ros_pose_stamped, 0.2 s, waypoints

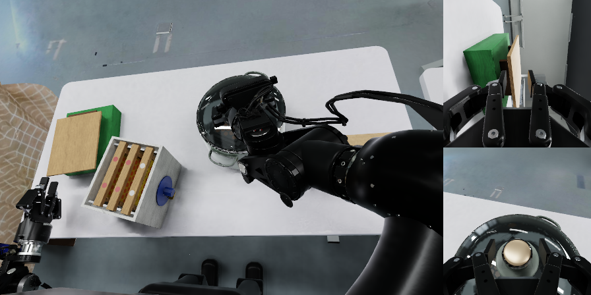R 524 -99 193, 77 30 -56, 35 -94 -1, 65. L 303 439 102, 99 14 -8, 9 -6 99, 34. Camera 166 -195 726, 38 20 -90, 10 -98 -18
right_pose: {position: {x: 0.5241, y: -0.0991, z: 0.1931}, orientation: {x: -0.869, y: -0.158, z: -0.461, w: 0.087}}
right_gripper: {position: 0.0648}
left_pose: {position: {x: 0.3035, y: 0.4386, z: 0.1023}, orientation: {x: 0.501, y: 0.537, z: 0.528, w: 0.427}}
left_gripper: {position: 0.0342}

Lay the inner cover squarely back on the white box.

right_pose: {position: {x: 0.5240, y: -0.0981, z: 0.1949}, orientation: {x: -0.867, y: -0.159, z: -0.464, w: 0.088}}
right_gripper: {position: 0.0665}
left_pose: {position: {x: 0.3041, y: 0.4447, z: 0.0990}, orientation: {x: 0.469, y: 0.552, z: 0.537, w: 0.433}}
left_gripper: {position: 0.0344}
